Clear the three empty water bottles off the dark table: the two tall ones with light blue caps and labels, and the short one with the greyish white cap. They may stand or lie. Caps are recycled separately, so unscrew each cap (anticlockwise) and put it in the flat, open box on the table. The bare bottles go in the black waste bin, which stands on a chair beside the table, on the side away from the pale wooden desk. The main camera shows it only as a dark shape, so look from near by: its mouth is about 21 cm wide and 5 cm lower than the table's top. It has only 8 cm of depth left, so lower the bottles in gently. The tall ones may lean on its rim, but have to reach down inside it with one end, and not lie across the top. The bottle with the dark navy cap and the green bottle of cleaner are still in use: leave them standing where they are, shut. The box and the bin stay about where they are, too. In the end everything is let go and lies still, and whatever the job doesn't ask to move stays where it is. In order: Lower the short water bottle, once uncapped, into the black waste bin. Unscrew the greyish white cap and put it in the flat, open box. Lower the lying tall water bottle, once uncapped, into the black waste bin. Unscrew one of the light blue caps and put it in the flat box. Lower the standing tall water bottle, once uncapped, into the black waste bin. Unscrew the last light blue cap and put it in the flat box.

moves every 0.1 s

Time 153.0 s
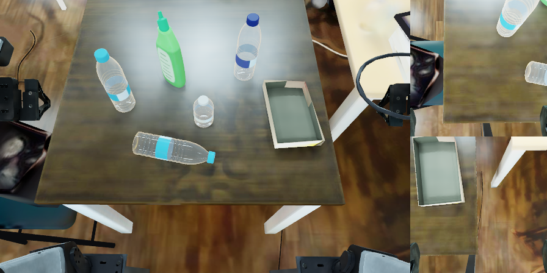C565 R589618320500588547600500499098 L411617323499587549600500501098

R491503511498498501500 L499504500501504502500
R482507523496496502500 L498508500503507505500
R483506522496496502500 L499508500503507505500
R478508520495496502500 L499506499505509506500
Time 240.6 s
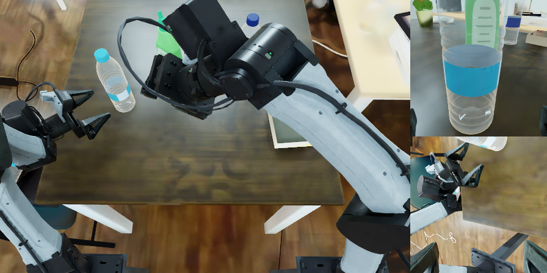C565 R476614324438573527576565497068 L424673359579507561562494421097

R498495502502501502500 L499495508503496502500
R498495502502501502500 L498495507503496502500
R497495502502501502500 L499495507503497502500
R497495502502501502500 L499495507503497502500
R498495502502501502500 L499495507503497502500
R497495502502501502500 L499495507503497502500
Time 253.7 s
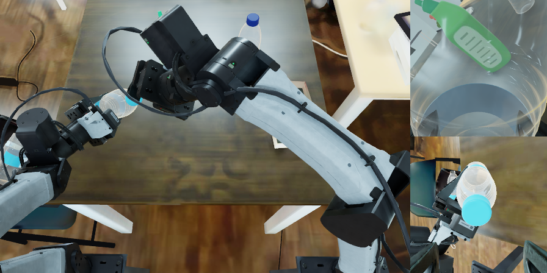C565 R467621329438572531575566499068 L441654345553524581553565446060

R490509511 L499501502
R489513512 L499501502
R488515510 L499500502
R489513508
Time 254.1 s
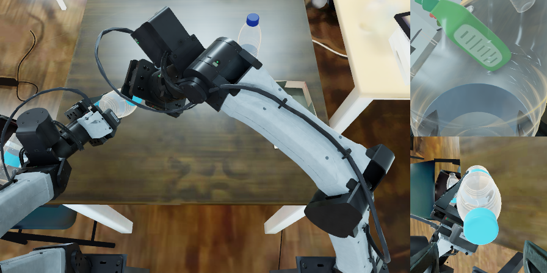C565 R463626332438573530576565499068 L440654346553525581553565446060

R491509506
R492506506
R492503506
R493504505 L500499502
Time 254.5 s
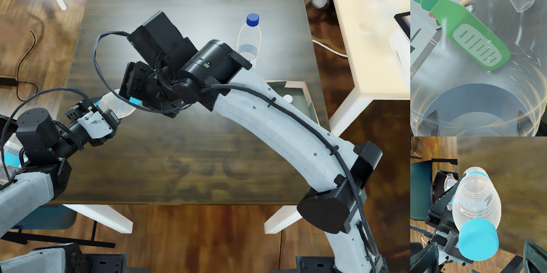C565 R461629333439573530576565498068 L440655345553525581553565445060

R494504504 L500499502
R494505504 L500498502
R493506504 L500498502
R493506503 L500498502
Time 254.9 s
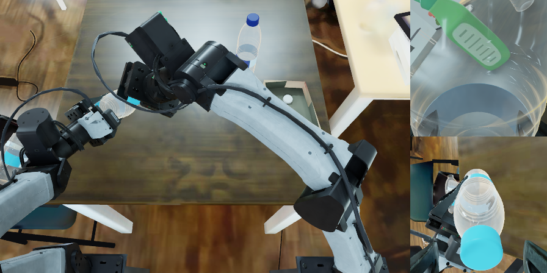C565 R459630335438573530576565499068 L440655345553525581553565445060

R495504502 L500498502
R497500500 L500498502
R498497500 L500497502
R498497500 L500497502
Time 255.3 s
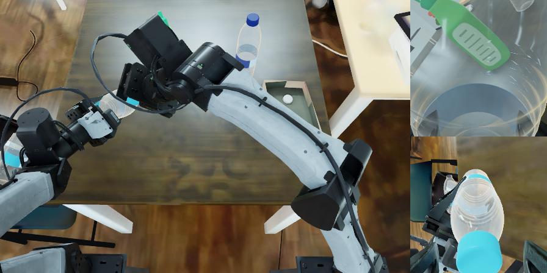C565 R459631335439573530576565498068 L440655346553525581553565445060

R498498500 L500498502
R498498499 L500498501
R498498499
R498498499 L500498501
R498498499 L500498501
R498498499 L500498501
R498498499 L500498501
R498498499 L500498501
R498498499 L500498501
R498498500
R499499500
hold
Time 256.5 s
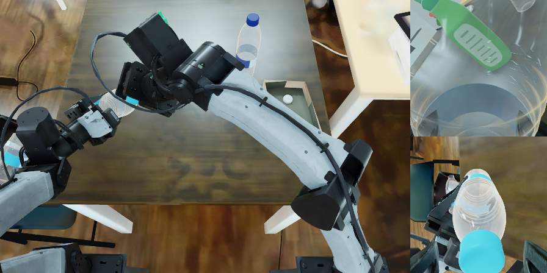C565 R458630335438572530576565499068 L440654346553525581553565446060

hold
hold
hold
R501502500
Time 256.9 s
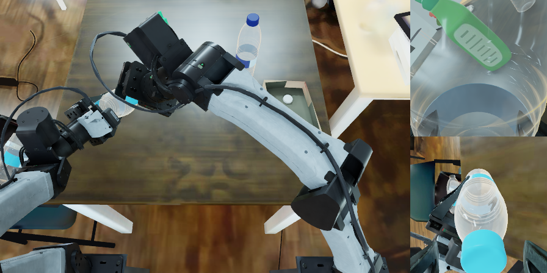C565 R458630335437572530575566499068 L440654346553525581553565446060

R501502500
R501503500
R501502500
R501502500
R501502500
R501502500499500499492
R501502500499500499492
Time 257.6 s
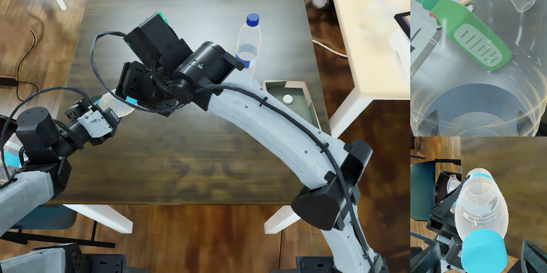C565 R458630335437572530575566499063 L440654346553525581553565446060

R501502500507490495484
R502502500516481491484
R502502500529466485484
R503503500539455480484
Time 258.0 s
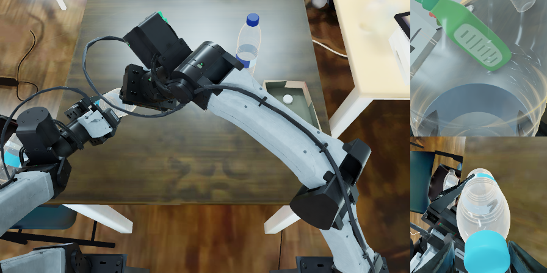C565 R458630335437572529578559523039 L440654346553525581554565446060

R503503500546448477484
R501501500549444477484
R500500500552441477484
R500500500554439476484 L501502499
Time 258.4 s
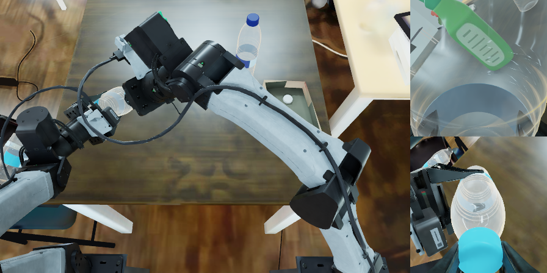C565 R458630335437573528560521577031 L440654346552525582554565446060

R500499499554439475492 L501502498
R499499498553439475492 L502501498
R499499498553439476492 L502501499
R499499498552439476490 L501501499
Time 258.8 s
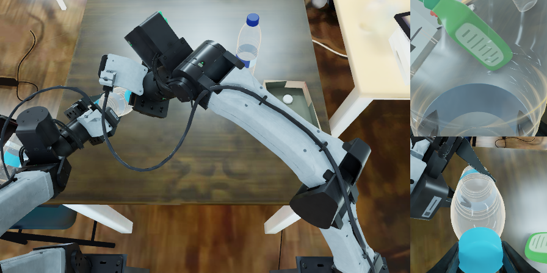C565 R458630335438573528506468595031 L440654346552525582554564446060

R502495496538455483490
R504492493524471489490 L502499499
R509487491512484494490 L502498499
R514482488506491497490 L503497499502502500490
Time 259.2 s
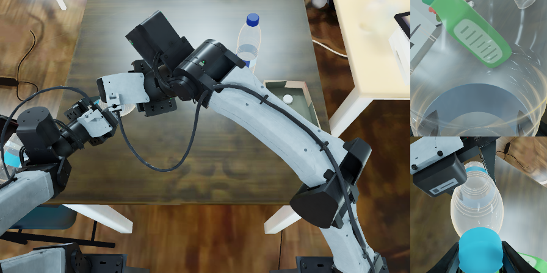C565 R458630335438573529476448582031 L440655346551526582554564445060

R518477486503494499490 L503497499503502500490
R521473485501496500490 L503497499502502500490
R518475486501497500490 L501498499
R513481487
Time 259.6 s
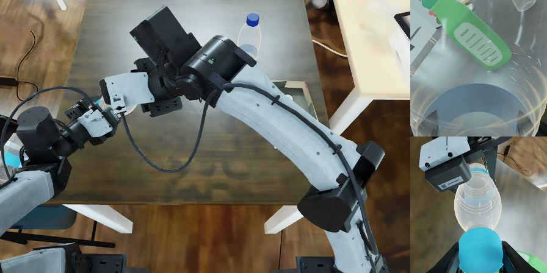C565 R461626333438573528473446580031 L440655346552525581554564445060

R510487490
R509490492
R508489492
R508489492
R508489493
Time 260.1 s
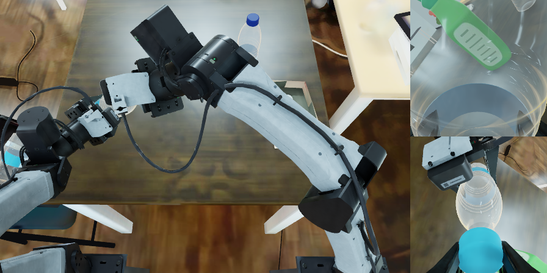C565 R461626332438574528472446580031 L440655346553525581554564445060

R508489493
R508489493
R508489493
R508489493
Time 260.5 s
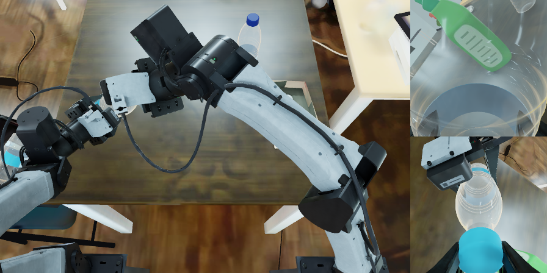C565 R461626332438574528472446580031 L441654346553525581553565446060

R508489493
R507489492
R506489493
R505491495
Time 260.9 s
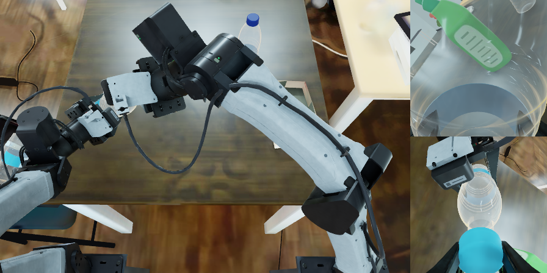C565 R462624331438573528472446579031 L441654346553525581553565446060

R503495497
R503497498
R502496498
R502496498
R502496498
R502496498
R502496498
R502496498
R502496498
R502496498
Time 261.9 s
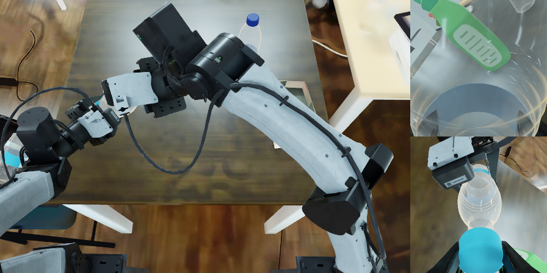C565 R463624331438574527471446579031 L441654346553525581553565445060

R509502504497503500490 L488501510497497500490
R516508510495507498490 L476503520494493500490
R515509511495507498490 L477502521494494500490
R519512513494510498490 L472503522493493500490
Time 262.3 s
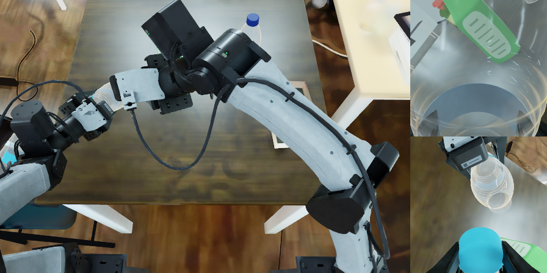C565 R467625333440575528474449582031 L435654350549527583556563446060

R522515512493512497490 L468505520491492500490
R526516513491514497490 L460507523489491500490
R520509513494513498490 L470506518490493500490
R523509512494514498490 L469507514490494499490
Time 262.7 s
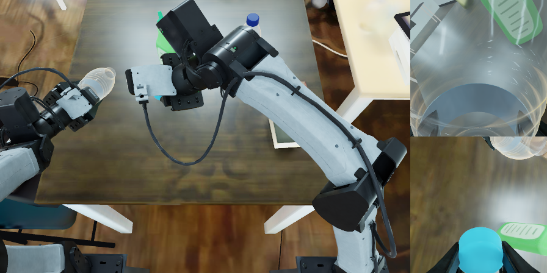C565 R473630337445579528481456588031 L424655356541533585561559447060

R526511510493515497490 L467509512489493498490
R531513510492517496490 L458508514488491498490
R525509510494514497490 L468507511490494498490
R527510510494515496490 L469506509490494498490
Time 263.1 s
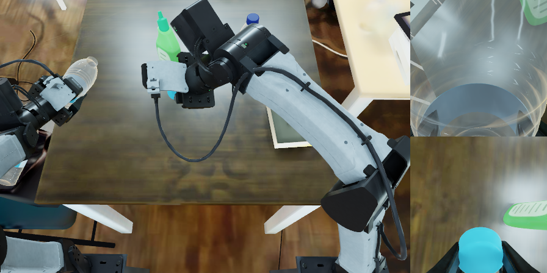C565 R481632339450582528490462592031 L413655360534539585566555448060

R528512509494515496490 L466507508490494497490
R532514508492517495490 L458506510489492497490
R527511507494514496490 L468505507491494498490
R527511508494515496490 L470506505490494497490
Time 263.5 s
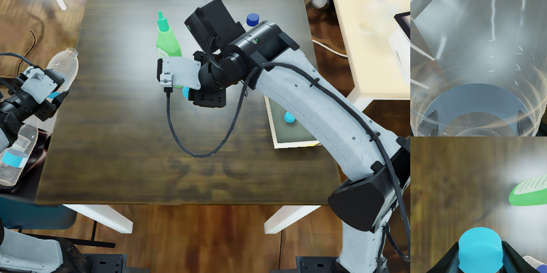C565 R488636341456585529501469595031 L401655363528545585571550450060

R529513506493516496490 L466508504489494497490
R533515507492517496490 L457507506489492497490
R528511507494514496490 L465507503491493498490
R528512506494515496490 L468509501490493497490
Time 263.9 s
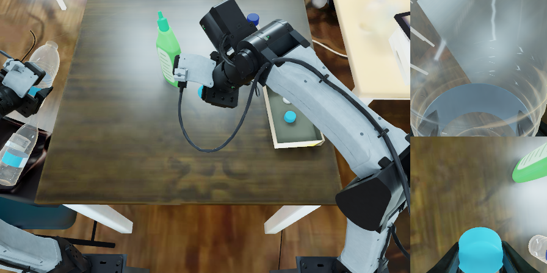C565 R497639343462588528512475596031 L389655365522550584576545453060

R529513505494516496490 L466511500489492497490
R534516505492517495490 L456510502488491497490
R527512505494514496490 L464510500489492498490
R529513506494515496490 L465513497488492498490
